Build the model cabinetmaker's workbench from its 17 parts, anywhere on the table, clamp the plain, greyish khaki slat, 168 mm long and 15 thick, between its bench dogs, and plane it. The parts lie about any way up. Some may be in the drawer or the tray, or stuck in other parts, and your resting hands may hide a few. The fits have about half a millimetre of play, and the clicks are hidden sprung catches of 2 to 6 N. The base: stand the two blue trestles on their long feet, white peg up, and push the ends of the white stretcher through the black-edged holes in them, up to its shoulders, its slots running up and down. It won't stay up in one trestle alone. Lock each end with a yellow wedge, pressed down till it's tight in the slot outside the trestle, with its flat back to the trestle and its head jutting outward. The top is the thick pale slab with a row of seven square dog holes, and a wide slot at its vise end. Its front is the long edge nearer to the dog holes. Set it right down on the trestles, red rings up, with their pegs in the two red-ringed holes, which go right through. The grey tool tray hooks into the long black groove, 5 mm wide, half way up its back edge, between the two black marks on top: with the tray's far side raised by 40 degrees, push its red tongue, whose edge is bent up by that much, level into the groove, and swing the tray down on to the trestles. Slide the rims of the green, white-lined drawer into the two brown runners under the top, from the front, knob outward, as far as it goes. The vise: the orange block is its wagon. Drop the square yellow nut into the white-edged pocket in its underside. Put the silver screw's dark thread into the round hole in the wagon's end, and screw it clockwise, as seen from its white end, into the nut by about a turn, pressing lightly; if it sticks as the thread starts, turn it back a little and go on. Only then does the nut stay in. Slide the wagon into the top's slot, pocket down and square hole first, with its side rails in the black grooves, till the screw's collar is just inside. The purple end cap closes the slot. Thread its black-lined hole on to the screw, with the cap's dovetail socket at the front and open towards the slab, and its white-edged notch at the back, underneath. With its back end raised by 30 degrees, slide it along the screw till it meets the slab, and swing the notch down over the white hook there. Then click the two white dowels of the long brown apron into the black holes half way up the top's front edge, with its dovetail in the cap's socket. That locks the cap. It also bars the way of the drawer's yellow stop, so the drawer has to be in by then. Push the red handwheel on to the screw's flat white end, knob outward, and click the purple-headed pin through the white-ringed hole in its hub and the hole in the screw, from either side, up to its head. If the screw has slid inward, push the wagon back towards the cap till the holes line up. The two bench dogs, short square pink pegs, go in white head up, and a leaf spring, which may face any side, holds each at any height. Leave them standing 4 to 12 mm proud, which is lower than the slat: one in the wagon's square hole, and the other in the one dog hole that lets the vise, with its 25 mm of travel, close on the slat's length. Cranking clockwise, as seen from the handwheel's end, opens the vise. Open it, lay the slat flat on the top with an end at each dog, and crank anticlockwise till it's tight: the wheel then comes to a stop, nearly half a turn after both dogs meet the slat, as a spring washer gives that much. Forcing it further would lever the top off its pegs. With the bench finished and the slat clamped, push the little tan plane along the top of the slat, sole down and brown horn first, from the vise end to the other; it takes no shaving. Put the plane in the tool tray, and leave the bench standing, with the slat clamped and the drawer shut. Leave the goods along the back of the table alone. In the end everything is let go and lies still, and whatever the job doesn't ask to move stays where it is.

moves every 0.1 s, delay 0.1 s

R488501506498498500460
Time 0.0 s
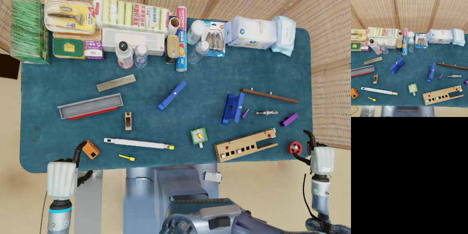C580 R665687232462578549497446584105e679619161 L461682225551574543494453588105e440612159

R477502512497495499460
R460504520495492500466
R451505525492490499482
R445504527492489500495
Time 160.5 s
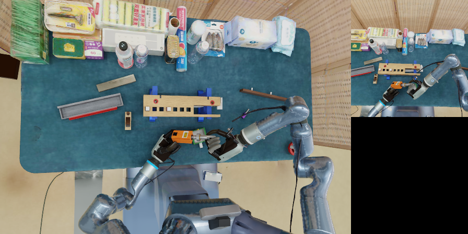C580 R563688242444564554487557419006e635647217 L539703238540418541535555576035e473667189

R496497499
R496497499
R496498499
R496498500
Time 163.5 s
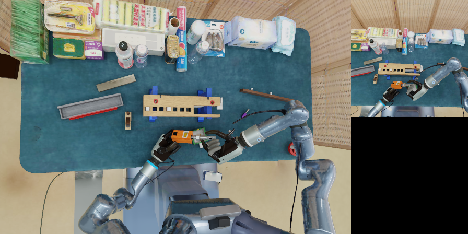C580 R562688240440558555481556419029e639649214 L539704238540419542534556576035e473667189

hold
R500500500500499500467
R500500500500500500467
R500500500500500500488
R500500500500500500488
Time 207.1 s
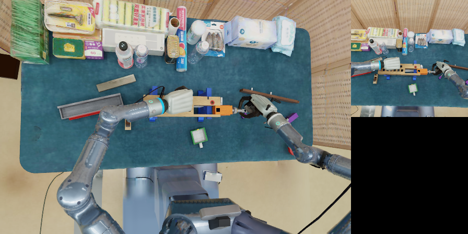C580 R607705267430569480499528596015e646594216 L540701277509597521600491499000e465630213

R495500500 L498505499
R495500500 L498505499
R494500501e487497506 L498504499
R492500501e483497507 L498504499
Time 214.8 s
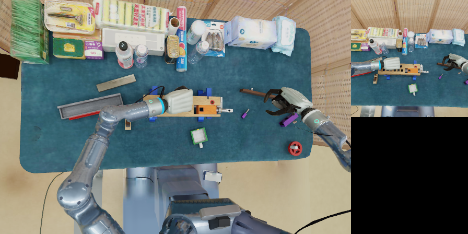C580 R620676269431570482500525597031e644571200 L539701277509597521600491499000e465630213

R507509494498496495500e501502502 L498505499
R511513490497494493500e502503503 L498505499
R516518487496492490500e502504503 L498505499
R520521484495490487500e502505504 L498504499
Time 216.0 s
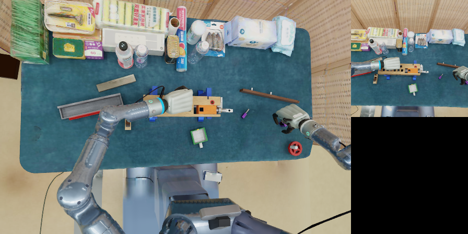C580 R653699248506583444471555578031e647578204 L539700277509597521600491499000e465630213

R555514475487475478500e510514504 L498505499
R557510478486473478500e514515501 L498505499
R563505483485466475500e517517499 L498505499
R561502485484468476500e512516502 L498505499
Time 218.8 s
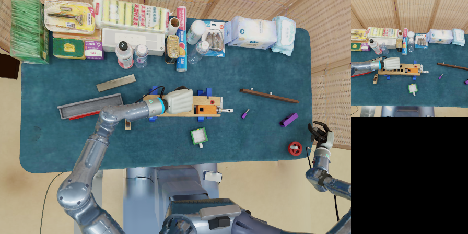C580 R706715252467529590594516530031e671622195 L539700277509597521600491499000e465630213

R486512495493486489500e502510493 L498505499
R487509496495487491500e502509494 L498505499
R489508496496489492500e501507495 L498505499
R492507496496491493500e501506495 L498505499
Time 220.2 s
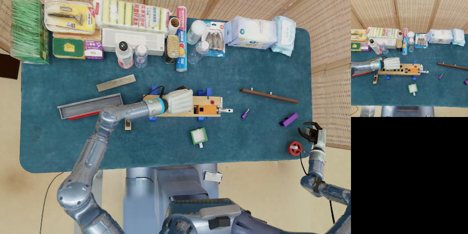C580 R699721249452550572583500555031e672628191 L539700277509597521600491499000e465630213

L498505499
L498505499
L498505499
R498503502 L498505499
R497507505 L498505499
R496509506 L498505499
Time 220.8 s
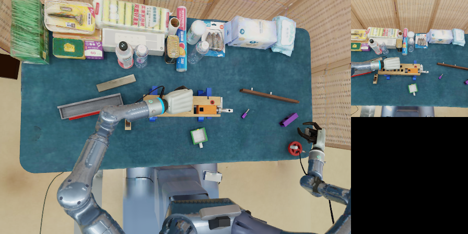C580 R699722249452550572583500555031e672628191 L539700277509597521600491499000e465630213

R496509507 L498505499
R497505504 L498504499
R499501502 L498504499
L498504499
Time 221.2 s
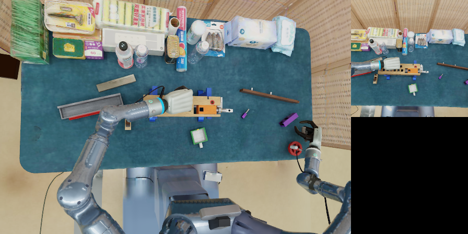C580 R697725251452550572583500556031e671631192 L539700277509597521600491499000e465630213

L498505499
L498505499
L498505499
L498505499
L498505499
R499502502500500501540 L498505499
R498504504500501501540 L498505499
R496508505500500500540 L498505499
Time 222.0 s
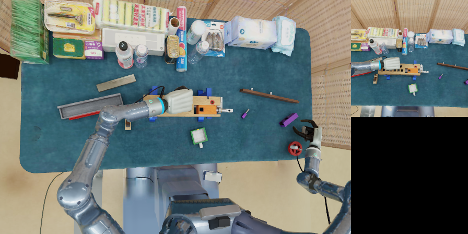C580 R697725251452550572583500555057e671632192 L539700277509597521600491499000e465630213

R494511506500500500534 L498505499
R493513507500500500520 L498505499
R493515508500500500508 L498505499
R495512506 L498504499
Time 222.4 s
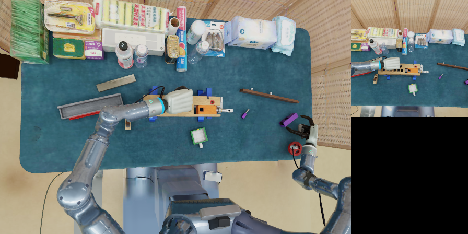C580 R696729254452549573584500555095e669635193 L539700277509597521600491499000e465630213

R496508504 L499504499
R498504502 L499504499
R498502500 L498505499
L498505499
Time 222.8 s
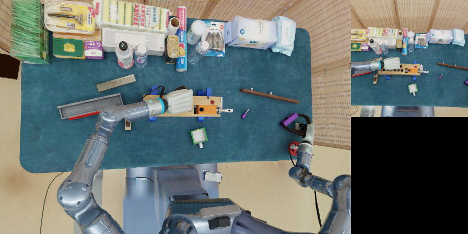C580 R694732256452550573584500555096e667638194 L539700277509597521600491499000e465630213

L498505499
L498505499
L498505499
L498505499
L498504499
R500500500500500500460 L499504499
R500500500500500500460 L499504499
R500500500500500500460 L498504499
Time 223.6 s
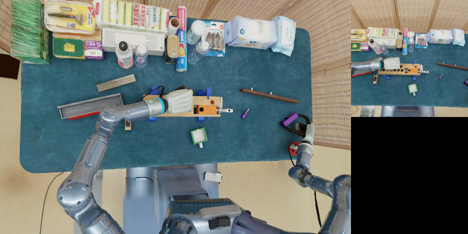C580 R694732256452550573584500555092e667638194 L539700277509597521600491499000e465630213

R500500500500500500460 L498505499
R500500500500500500460 L498505499
L498505499
L498505499
L498505499
L498505499
L498505499
L498505499
L499504499
L499504499
R500489500 L498504499
R500478500 L498504499
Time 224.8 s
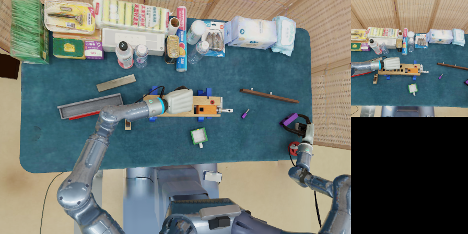C580 R693732255452550572584501555092e668637194 L539700277509597521600491499000e465630213

R487469504504494498490 L498505499
R472467507507488496490 L498505499
R453475508508483495490 L498505499
R447479509510481494490 L498505499
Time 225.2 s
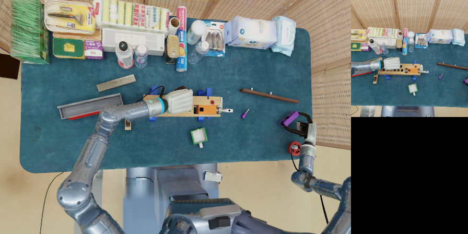C580 R685721257445547569577495564092e669632195 L539700277509597521600491499000e465630213

R441482509511480495490 L498505499
R440484508510480495490 L498505499
R441484508510480495490 L498505499
R441484509511479495490 L498505499
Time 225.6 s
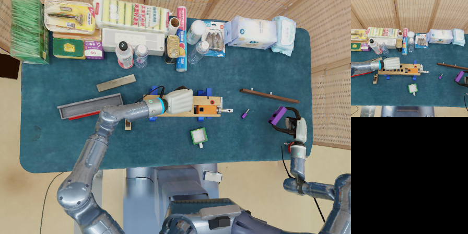C580 R662714260431543558555479581092e667637196 L539700277509597521600491499000e465630213

R441485509511479495490 L498504499
R440484509510479495490 L499504499
R440484508510480495490 L499504499
R441484508511480495490 L498504499
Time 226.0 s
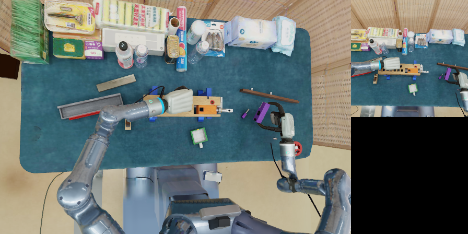C580 R634707264418541540524461589092e661641201 L539700277509597521600491499000e465630213

R444486507510481495490 L498505499
R447487507509483495490 L498505499
R459492504505490498490 L498505499
R469497501502496500490 L498505499
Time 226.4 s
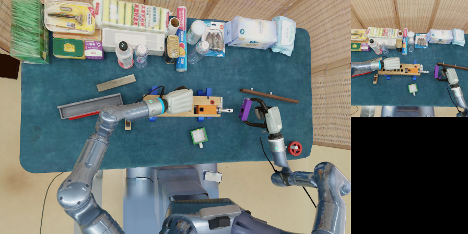C580 R615702266414543527503450587092e656643206 L539700277509597521600491499000e465630213

R484499500 L498505499
R495498500 L498505499
R501499501 L498505499
L498505499
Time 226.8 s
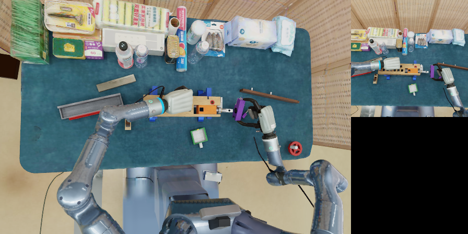C580 R609702266413542526501450586092e653644208 L539700277509597521600491499000e465630213

L499504499
L499504499
L498504499
L498504499
R494499500 L498505499
R489499499501500501490 L498505499
R491500498 L498505499
R496501499 L498505499
L498505499
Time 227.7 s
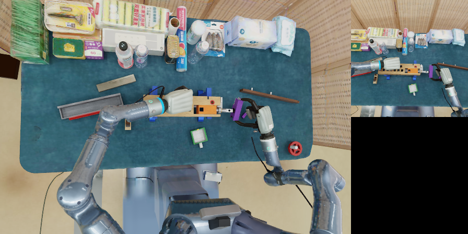C580 R607702266413541526501449586092e652645208 L539700277509597521600491499000e465630213

L498505499
L498505499
L498505499
L499504499
L499504499
R497500500 L498504499
R494500500 L498505499
R493500500 L498505499
R493500500 L498505499
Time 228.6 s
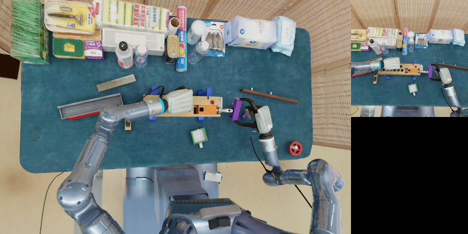C580 R605702266413542526501449586092e651645208 L539700277509597521600491499000e465630213

R493500499 L498505499
R492500499 L498505499
R495501500 L498505499
R499500500 L499505499
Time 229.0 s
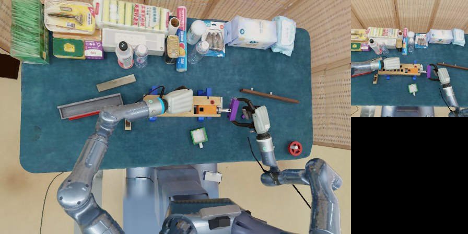C580 R602702266413541526501449586092e650645209 L539700277509597521600491499000e465630213

L499504499
L499504499
L498504499
L498505499
L498505499
L498505499
R496499500 L498505499
R492498500 L498505499
R490497501 L498505499
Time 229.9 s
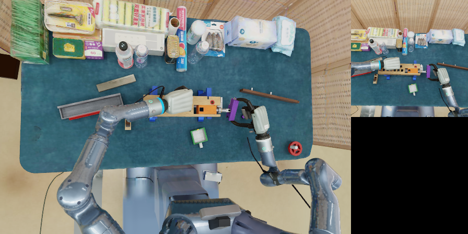C580 R601702266413542526501449586092e650645209 L539700277509597521600491499000e465630213

R490498501 L499505499
R490498501 L499504499
R489497500 L499504499
R493498500 L498504499
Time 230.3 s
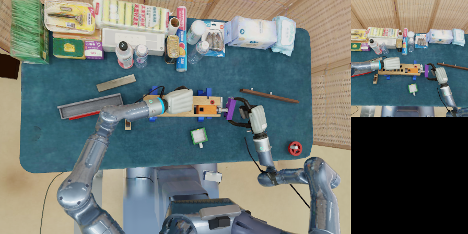C580 R598701266413542526501449586092e649645210 L539700277509597521600491499000e465630213

R497499500 L498505499
L498505499
L498505499
L498505499
L498505499
L498505499
L498505499
R496500499 L499505499
R493500500 L499504499
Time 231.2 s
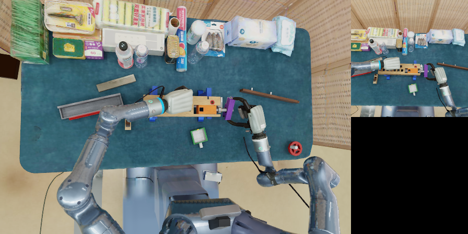C580 R597701266413542526501449586092e648645211 L539700277509597521600491499000e465630213

R493500500 L499504499
R494500500 L498504499
R493501500499501500490 L498505499
R493500500 L498505499
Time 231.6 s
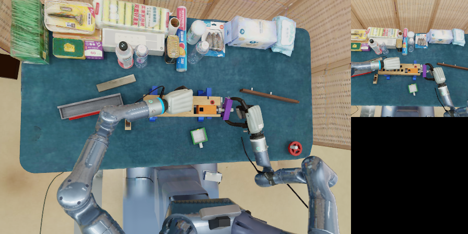C580 R594701266413542526501449586092e647646211 L539700277509597521600491499000e465630213

R493500499 L498505499
R493500500 L498505499
R494500500 L498505499
R494500500 L498505499
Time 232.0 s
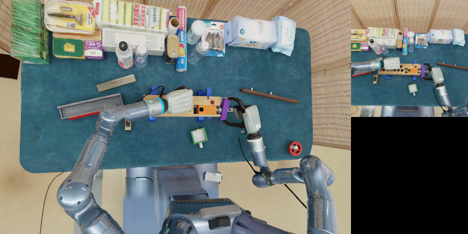C580 R591701266413542526502449586092e645646212 L539700277509597521600491499000e465630213

R493500500 L499505499
R493500500 L499504499
R496500499 L499504499
R498500499 L498505499
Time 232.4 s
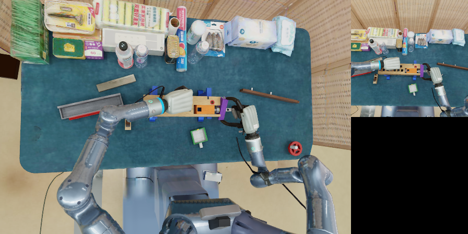C580 R589701266413542527502449586092e644647212 L539700277508597521600491499000e465630213

R498500499 L498505499
R498500499 L499505499
R498500499 L499505499
R498500500 L499504499
R498500500 L499504499
R500500500 L498505499
L498505499
L499504499
L499504499
R499500500496499500490 L499504499
R499500501492499500490 L499504499
R499500502489499500490 L499504499
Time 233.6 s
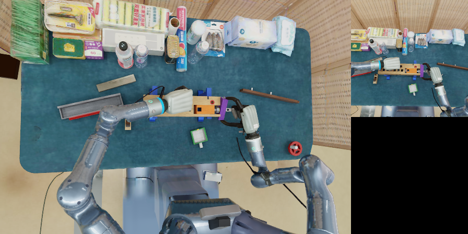C580 R589701267413543524502454589092e645643214 L539700277508597521600491499000e465630213

R499500502486499501490 L498505499
R500500502484499501490 L498505499
R500500502483499500490 L498505498
R500500502483500500490 L498505498
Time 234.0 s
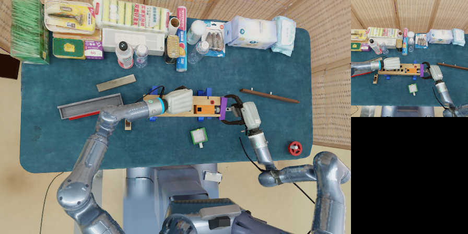C580 R589701268413547514502474596092e646631218 L539700277508597521600491499000e465630213

R500500502483500500490 L498505499
R500500501485500500490 L499505499
R500501501487500500490 L499505498
R500501501490500500490 L499505499
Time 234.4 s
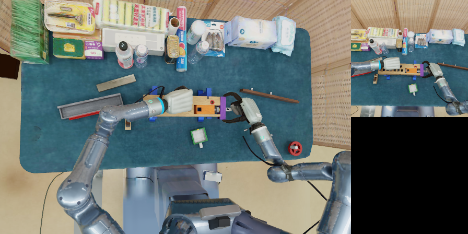C580 R589701268413549506502492600092e646618220 L539700277508597522600491500000e465630213

R500501500493499500490 L499504499
R500501499496499500490 L499504499
L499504499
L499505499
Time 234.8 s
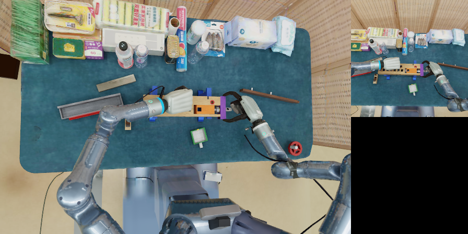C580 R589701269413549501501500600092e645612220 L539700277508597522600491500000e465630213

L498505499
L498505498
L499505498
L498505499
L498505499
R499500499500500500518 L499505498
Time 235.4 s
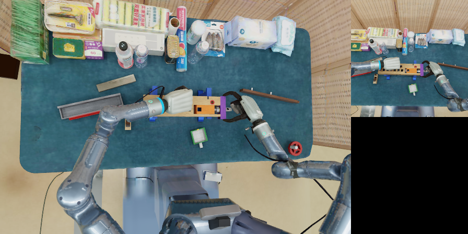C580 R589701269413549501501500600092e645612220 L539700277508597521600491500000e465630213

R500500500500500500518 L499505499
R500500500500500500513 L499504499
R501500502501500500505 L499504499
R502499502 L498505499
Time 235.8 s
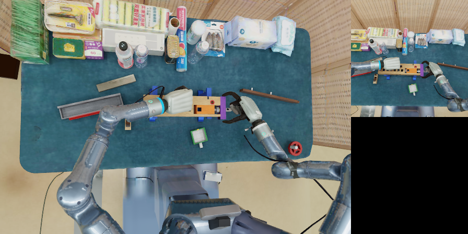C580 R589701268413549500500501600098e645612220 L539700277509597521600491500000e465630213

R502499502 L498505499
R502500502 L499505499
L499505499
L499505499
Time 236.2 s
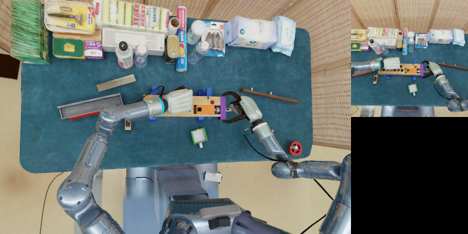C580 R589701269413549500501501600098e646612220 L539700277509597521600491499000e465630213

L499504499
L498504499
R507491500 L498505499
R513481499 L498505499
R525477494504496496500 L499505499
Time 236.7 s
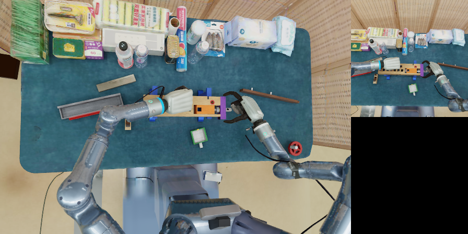C580 R590699268413549500501501600098e647610219 L539700277509597521600491499000e465630213

R532478486509491492500 L499505498
R539483477514486488500 L498505498
R542485472518482485500 L498504499
R540490469520480484500 L499504499
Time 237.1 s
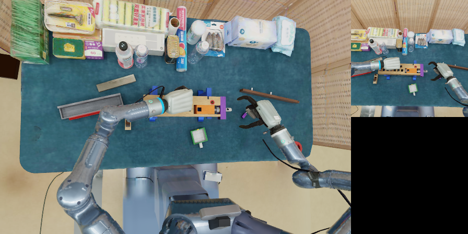C580 R604691261420559495484487598098e656603212 L539700277508597522600491500000e465630213

R535492470521480484500 L499504499
R521500472520480484500 L498504499
R510505474520479484500 L498504499
R495512475520479485500 L499505499
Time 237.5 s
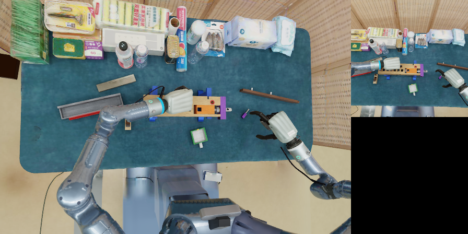C580 R616690248441580496447465578098e664607204 L539700277508597522600491500000e465630213

R488517476519480485500 L499505499
R478521476518479486500 L498505499
R474523478519479485500 L498505498
R467527479518480485500 L499505498
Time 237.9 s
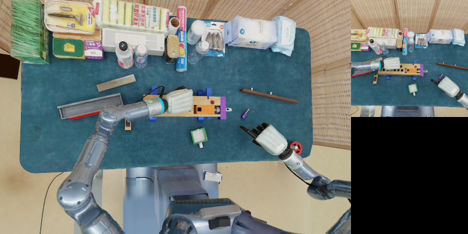C580 R611697240459591506422462550098e665616204 L539700277509597521600491499000e465630213

R463530479518480486500 L499504499
R459532479518479486500 L499504499
R458533480518479485500 L499504499
R457533481518479485500 L498504499
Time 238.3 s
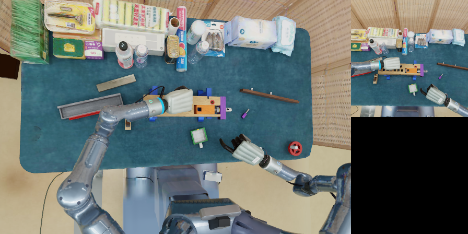C580 R594711231478594526404475510098e660630208 L539700277508597522600491500000e465630213

R457534480518480485500 L498504499
R461531482516482486500 L499505499
R466529484513484488500 L499505499
R479525494508490492500 L498505499
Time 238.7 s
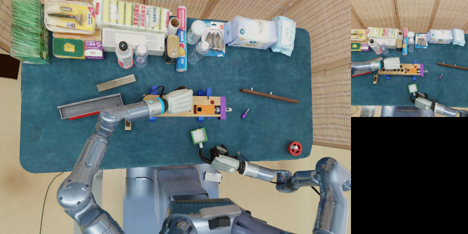C580 R580722225486589544402494482098e653638211 L539700277508597522600491500000e465630213

R488524499503495496500 L498505498
R496514503 L499504498
R498504501 L499504499
L498505499
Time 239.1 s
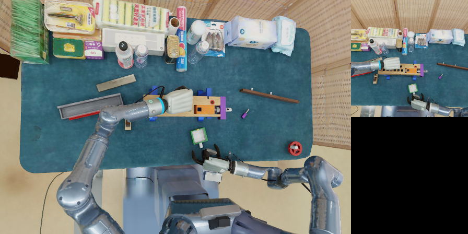C580 R576729224488587547403500475098e648643212 L539700277508597522600491500000e465630213

L498505499
L499505499
L499505498
L499504499
L499504499
L498505499
R500503501501500500460 L498504499
